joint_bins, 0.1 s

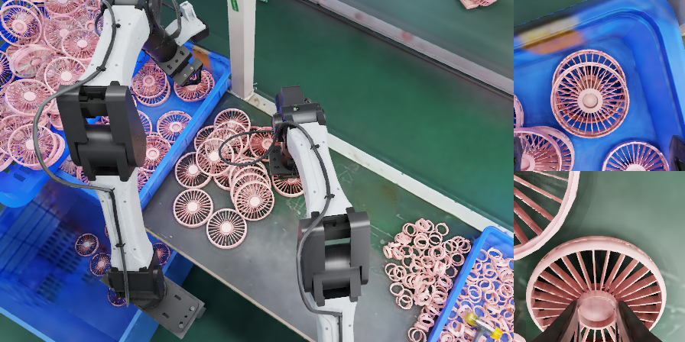R joints 39 145 129 -74 1 5, 375 97 25, 0 -2 -100, 57 -82 2, 25. L joints 31 126 114 -65 14 44, 433 427 125, 32 -9 -94, -24 -97 1, 96. Camera 49 -15 868, 32 20 -93, 53 -85 0

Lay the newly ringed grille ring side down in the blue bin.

127 123 122 129 128 127 53 128 128 128 128 128 128 246
